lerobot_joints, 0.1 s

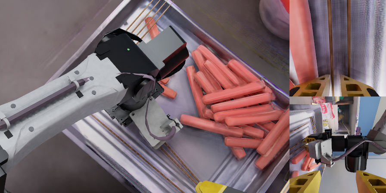R joints -3 56 9 42 -78 -93, 200 -75 382, 25 97 -1, 1 1 100, 41. L joints -24 102 76 -64 0 89, 294 101 268, 0 1 -100, -92 39 0, 9. Camera 146 2 1001, 23 11 -97, 43 -90 0
{"right_j1.pos": -2.6, "right_j2.pos": 55.7, "right_j3.pos": 9.4, "right_j4.pos": 42.4, "right_j5.pos": -77.6, "right_j6.pos": -93.3, "right_grip.pos": 44, "left_j1.pos": -24.1, "left_j2.pos": 101.6, "left_j3.pos": 75.5, "left_j4.pos": -63.9, "left_j5.pos": 0.1, "left_j6.pos": 89.1, "left_grip.pos": 10}

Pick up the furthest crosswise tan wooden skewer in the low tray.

{"right_j1.pos": -2.6, "right_j2.pos": 55.7, "right_j3.pos": 9.4, "right_j4.pos": 42.4, "right_j5.pos": -77.6, "right_j6.pos": -93.3, "right_grip.pos": 42, "left_j1.pos": -24.1, "left_j2.pos": 103.2, "left_j3.pos": 75.3, "left_j4.pos": -63.8, "left_j5.pos": 0.1, "left_j6.pos": 89.2, "left_grip.pos": 0}
